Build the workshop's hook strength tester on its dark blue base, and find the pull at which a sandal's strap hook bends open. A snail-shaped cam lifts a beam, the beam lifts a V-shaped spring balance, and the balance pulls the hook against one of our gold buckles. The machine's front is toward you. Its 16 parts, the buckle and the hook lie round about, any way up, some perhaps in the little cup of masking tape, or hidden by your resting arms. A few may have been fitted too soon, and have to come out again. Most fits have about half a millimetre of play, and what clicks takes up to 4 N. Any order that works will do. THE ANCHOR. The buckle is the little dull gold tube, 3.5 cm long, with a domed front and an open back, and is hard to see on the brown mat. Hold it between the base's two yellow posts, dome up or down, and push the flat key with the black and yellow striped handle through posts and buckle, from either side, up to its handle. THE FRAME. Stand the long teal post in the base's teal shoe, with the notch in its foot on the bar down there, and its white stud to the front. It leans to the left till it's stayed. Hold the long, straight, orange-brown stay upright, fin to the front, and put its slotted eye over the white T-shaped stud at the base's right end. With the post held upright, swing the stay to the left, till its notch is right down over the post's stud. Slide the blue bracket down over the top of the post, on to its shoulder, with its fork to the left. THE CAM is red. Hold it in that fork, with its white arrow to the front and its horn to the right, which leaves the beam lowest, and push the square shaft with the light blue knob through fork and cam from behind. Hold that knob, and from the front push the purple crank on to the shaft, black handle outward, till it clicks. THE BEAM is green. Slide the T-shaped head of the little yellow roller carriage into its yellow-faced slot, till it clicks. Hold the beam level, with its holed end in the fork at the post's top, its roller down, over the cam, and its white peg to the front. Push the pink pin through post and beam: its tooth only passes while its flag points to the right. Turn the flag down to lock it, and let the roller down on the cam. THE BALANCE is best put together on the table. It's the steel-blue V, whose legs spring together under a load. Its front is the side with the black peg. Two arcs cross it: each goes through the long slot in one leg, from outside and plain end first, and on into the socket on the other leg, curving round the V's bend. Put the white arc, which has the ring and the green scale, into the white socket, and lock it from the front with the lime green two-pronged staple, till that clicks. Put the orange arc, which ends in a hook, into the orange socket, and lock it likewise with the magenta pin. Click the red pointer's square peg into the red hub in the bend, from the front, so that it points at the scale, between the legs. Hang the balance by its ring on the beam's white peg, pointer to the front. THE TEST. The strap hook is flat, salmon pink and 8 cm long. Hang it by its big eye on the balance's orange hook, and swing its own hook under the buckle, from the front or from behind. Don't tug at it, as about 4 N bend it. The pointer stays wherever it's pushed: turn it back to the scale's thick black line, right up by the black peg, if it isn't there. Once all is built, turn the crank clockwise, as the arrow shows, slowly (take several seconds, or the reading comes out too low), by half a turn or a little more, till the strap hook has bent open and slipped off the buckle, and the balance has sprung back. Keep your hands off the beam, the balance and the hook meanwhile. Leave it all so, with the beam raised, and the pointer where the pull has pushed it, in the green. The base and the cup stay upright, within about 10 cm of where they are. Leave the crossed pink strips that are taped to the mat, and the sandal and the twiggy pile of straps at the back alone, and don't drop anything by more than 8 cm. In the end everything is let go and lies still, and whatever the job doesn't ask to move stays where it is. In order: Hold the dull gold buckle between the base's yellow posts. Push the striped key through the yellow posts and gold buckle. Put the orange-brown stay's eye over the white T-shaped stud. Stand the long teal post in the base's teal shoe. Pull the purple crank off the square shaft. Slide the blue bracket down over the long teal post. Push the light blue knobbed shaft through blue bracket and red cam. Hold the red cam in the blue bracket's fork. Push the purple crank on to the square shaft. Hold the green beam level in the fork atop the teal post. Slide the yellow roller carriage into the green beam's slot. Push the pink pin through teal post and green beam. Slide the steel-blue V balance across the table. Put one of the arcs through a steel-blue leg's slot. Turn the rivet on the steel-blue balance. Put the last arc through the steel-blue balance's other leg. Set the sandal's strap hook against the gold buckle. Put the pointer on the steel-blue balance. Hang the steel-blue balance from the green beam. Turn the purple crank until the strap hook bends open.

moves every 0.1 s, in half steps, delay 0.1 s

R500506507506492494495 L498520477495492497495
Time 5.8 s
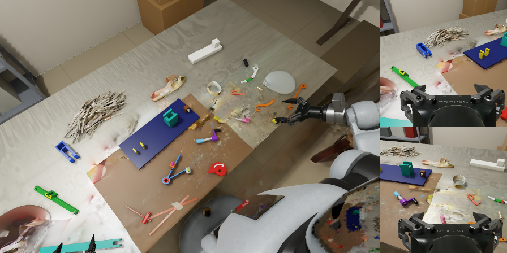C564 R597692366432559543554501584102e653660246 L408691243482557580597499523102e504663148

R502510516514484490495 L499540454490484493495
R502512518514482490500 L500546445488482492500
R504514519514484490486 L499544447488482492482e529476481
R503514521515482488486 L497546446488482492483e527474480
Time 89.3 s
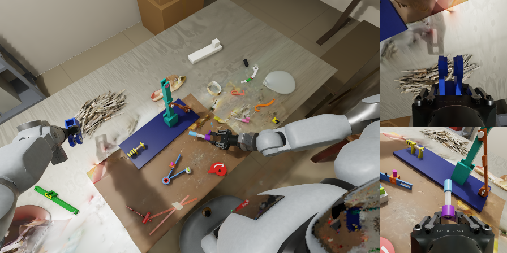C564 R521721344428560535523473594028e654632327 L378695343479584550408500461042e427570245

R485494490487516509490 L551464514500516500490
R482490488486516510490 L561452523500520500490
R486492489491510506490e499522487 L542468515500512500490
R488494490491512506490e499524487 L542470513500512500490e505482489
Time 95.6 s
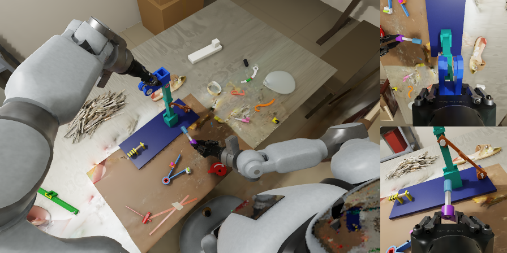C564 R504712335436559550574530560028e642660315 L472649371536587534430501572042e446554258

L504520498e485516497
L501520498e483518496
L501510498
L501510498
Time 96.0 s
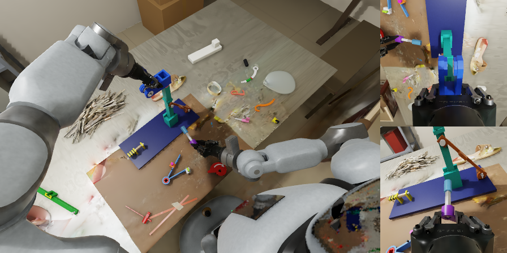C564 R504712335436559550574530560028e642660315 L473652371537587534430501572042e444556258

L500512500
L498514499
L499514497
L499512497e486512496
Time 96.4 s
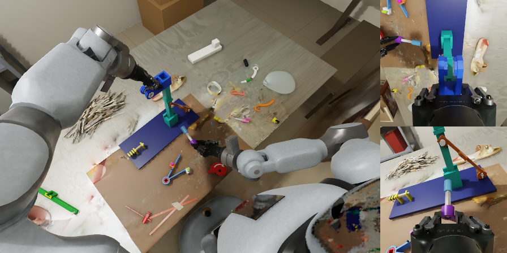C564 R504712335436559550574530560028e642660315 L473654371537587534430501572042e444557259

L499508497e489512495
L501504498
hold
hold
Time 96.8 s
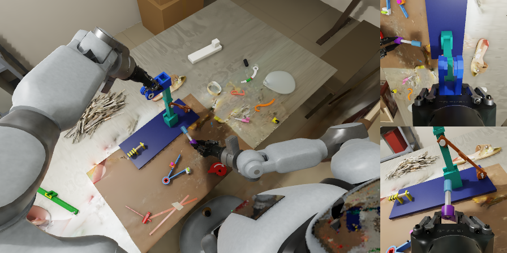C564 R504712335436559550574530560028e642660315 L473655371537586534430501572042e442558258

hold
L500512500
L500524500
L501530498
L501528498
L498528499
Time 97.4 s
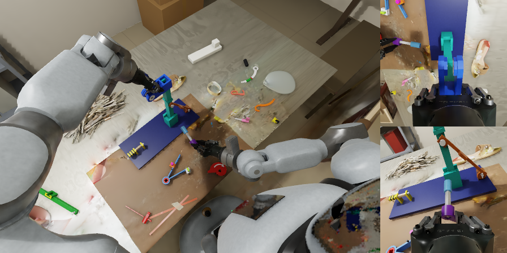C564 R504712335436559550574530560028e642660315 L473659371537586534430501572042e442560259

L498528499e487520501
L498528499e486522500
L500528500
L500528500
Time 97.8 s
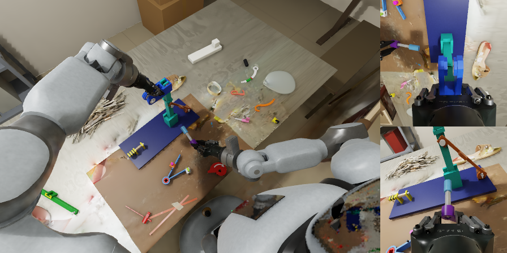C564 R504712335436559550574530560028e642660315 L473664371537587534430501572042e440564260

L500528500501500498490
L500528500
L498530499
L498526499
